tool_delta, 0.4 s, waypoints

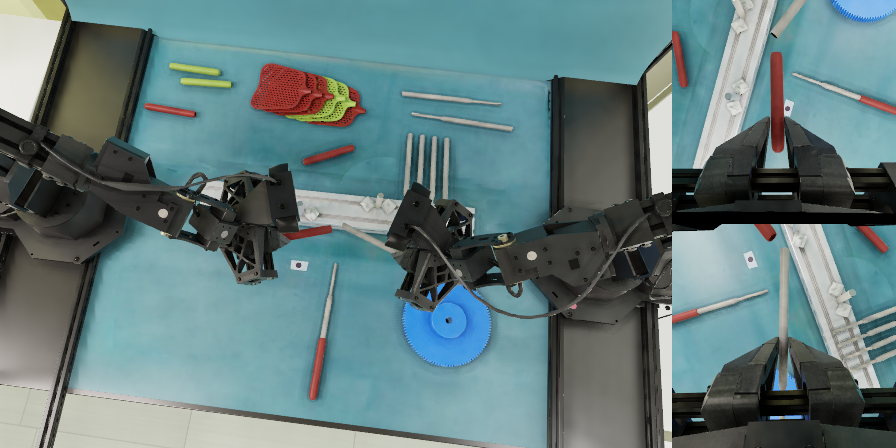R 107 734 176, -48 84 24, 43 -1 90, 8. L -69 732 202, 53 84 10, 18 1 -98, 10. Camera 897, 1 96 29, 100 -1 0

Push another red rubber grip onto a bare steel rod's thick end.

R507491503501501503492 L504502499500501500490
